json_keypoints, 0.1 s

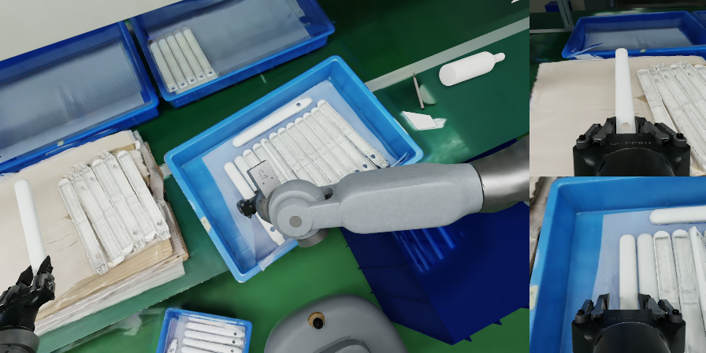R 552 75 38, 41 18 -89, 20 -97 -11, 44. L 577 535 132, 79 4 -61, 3 -100 -3, 27. Camera 364 103 760, 29 -12 -95, -41 -91 -1
{"right": {"points": [502.9, 53.2, 144.9, 545.7, 106.1, 41.0, 558.2, 43.6, 34.1]}, "left": {"points": [482.3, 530.1, 205.8, 577.8, 511.8, 131.5, 576.4, 558.7, 133.0]}}

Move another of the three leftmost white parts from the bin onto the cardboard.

{"right": {"points": [502.8, 56.4, 143.8, 545.5, 109.6, 39.9, 557.9, 46.3, 32.8]}, "left": {"points": [487.2, 552.7, 206.5, 582.1, 548.5, 132.6, 581.2, 568.4, 133.0]}}
